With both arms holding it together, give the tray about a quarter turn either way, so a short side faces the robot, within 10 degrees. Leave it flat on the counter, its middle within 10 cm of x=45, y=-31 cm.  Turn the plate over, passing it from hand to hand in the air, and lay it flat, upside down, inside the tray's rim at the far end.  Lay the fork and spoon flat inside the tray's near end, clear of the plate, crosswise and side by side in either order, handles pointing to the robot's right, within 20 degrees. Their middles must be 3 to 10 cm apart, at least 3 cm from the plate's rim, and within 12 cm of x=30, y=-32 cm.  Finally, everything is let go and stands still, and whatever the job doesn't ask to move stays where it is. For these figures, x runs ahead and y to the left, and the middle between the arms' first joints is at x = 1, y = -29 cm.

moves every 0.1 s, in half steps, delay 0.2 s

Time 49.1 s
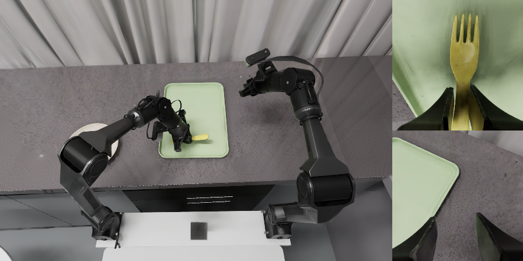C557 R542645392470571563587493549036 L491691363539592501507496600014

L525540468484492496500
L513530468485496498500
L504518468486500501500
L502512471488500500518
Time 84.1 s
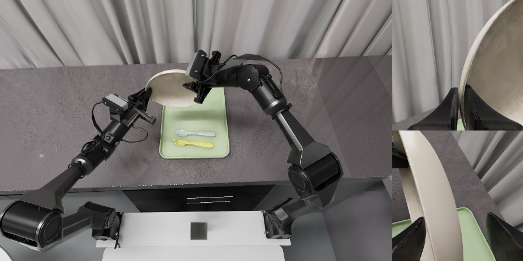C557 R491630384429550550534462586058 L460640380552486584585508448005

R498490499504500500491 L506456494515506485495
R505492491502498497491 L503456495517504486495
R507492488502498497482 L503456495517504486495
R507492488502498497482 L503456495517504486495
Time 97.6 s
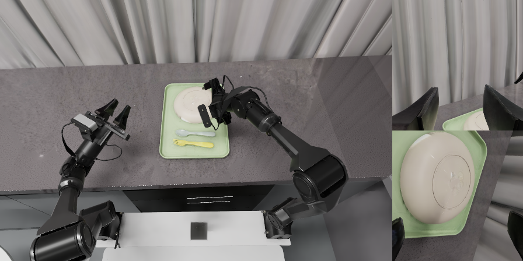C557 R509665388463570561465429561099 L440643367549479585587505451044

R501496498 L499504502
L499504502
R498496499 L500504500
R498496499 L497504501
R498494499 L497504501
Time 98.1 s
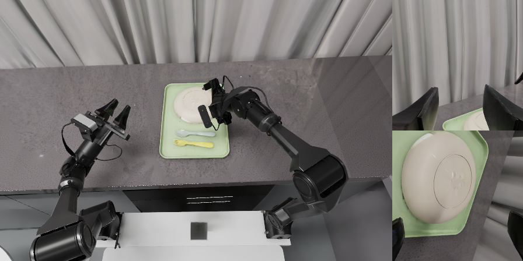C557 R509666388463571560464429560099 L440643367549479585587505451044

R500494500
R500496500
R500496500
R498494499
R498494499
R498494499
R498496499
R498494499
R500496500
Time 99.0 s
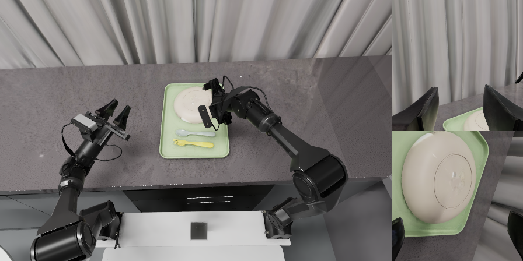C557 R510666388463571560463429560099 L440643367549479585587505451044

R500496500
R500496500
R498496499
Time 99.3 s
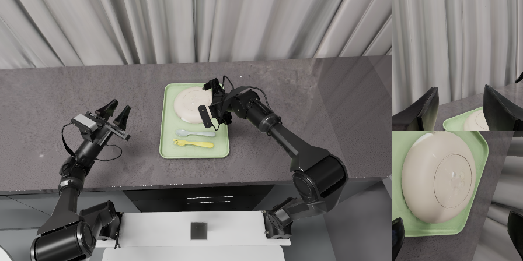C557 R510665388463571561463429560099 L440643367549479585587505451044

done
